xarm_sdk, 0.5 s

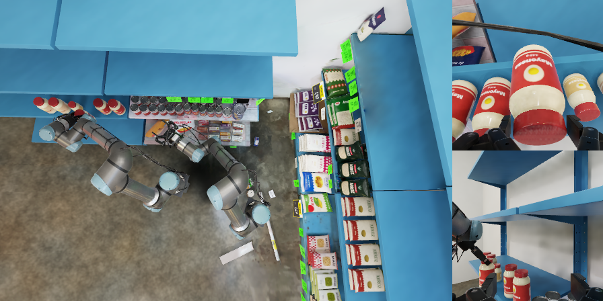R 272 463 276, 28 96 0, 96 -28 0, 88. L 203 992 157, 63 16 -76, -24 97 0, 70. Camera -18 -3 1656, 21 2 -98, 33 -94 5
right.set_servo_cartesian([272.0, 463.0, 275.7, -110.9, -89.7, 4.7])
right.set_gripper_position(849)
left.set_servo_cartesian([202.6, 991.8, 156.9, 180.0, 40.3, -166.1])
left.set_gripper_position(677)

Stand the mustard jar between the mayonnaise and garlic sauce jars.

right.set_servo_cartesian([272.0, 462.9, 275.7, -114.1, -89.7, 8.0])
left.set_servo_cartesian([235.6, 1003.0, 152.4, 179.9, 40.2, -166.2])
left.set_gripper_position(293)
